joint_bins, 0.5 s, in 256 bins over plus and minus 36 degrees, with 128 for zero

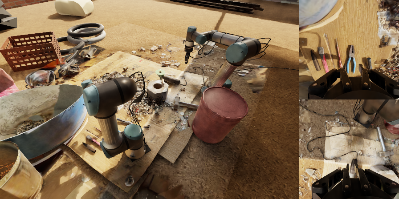R joints 82 -105 114 -98 -90 -40, 389 -367 256, 0 0 -100, -54 84 0, 24. L joints 86 -94 127 -103 -97 160, 306 530 96, -35 -11 -93, 32 -95 -1, 49. Camera -548 702 1042, 60 -41 -68, -56 -83 0

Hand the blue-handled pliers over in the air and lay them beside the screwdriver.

128 128 128 128 128 128 69 128 128 128 128 128 128 145
